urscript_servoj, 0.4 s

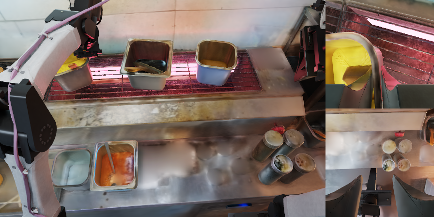R joints -10 84 112 -87 -5 -9, 274 -331 466, 51 -1 -86, 0 -100 1, 46. L joints -14 118 114 -48 -29 -17, 509 245 339, 63 35 -69, 30 -93 -19, 10. Camera -63 19 850, 56 -3 -83, -5 -100 0
servoj([-0.1821, 1.4696, 1.9467, -1.5194, -0.0826, -0.1634]) # right
rq_move(120) # right
servoj([-0.2358, 2.0647, 1.9879, -0.8377, -0.5059, -0.2919]) # left
rq_move(225) # left

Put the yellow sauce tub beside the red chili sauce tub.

rq_move(119) # right
servoj([-0.2952, 1.9013, 1.8387, -0.9000, -0.5547, -0.3182]) # left
rq_move(255) # left
